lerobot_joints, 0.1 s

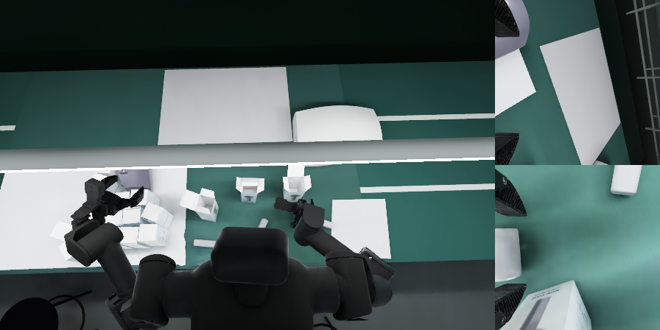R joints 0 -37 43 -113 40 66 54, 296 -227 32, 16 2 -99, 93 -35 14, 80. L joints 12 16 44 -132 -15 53 -79, 377 433 336, 75 -33 -57, -41 -91 -1, 105. Camera 31 6 1362, 36 -1 -93, -3 -100 0
{"right_j1.pos": -0.2, "right_j2.pos": -36.8, "right_j3.pos": 43.5, "right_j4.pos": -113.1, "right_j5.pos": 40.2, "right_j6.pos": 65.5, "right_j7.pos": 53.9, "right_grip.pos": 76, "left_j1.pos": 12.2, "left_j2.pos": 16.0, "left_j3.pos": 43.5, "left_j4.pos": -131.8, "left_j5.pos": -15.4, "left_j6.pos": 52.6, "left_j7.pos": -78.6, "left_grip.pos": 100}

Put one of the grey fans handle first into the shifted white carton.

{"right_j1.pos": 0.0, "right_j2.pos": -36.1, "right_j3.pos": 43.2, "right_j4.pos": -111.6, "right_j5.pos": 39.8, "right_j6.pos": 64.5, "right_j7.pos": 53.0, "right_grip.pos": 76, "left_j1.pos": 12.2, "left_j2.pos": 16.0, "left_j3.pos": 43.5, "left_j4.pos": -131.8, "left_j5.pos": -15.4, "left_j6.pos": 52.6, "left_j7.pos": -78.6, "left_grip.pos": 100}
